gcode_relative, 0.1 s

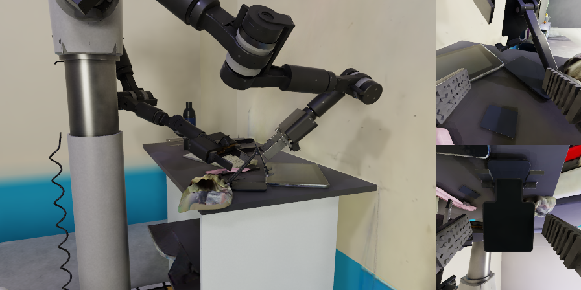R 429 -427 109, -68 29 -68, -40 -92 0, 80. L 387 -324 57, 44 -83 -34, -89 -45 -6, 80. Camera -29 -1262 301, 35 92 -18, 94 -35 0

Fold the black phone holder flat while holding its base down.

T1 G91 G1 X-1.5 Y0.7 Z-1.7 A0.0 B0.0 C0.0 S79.2
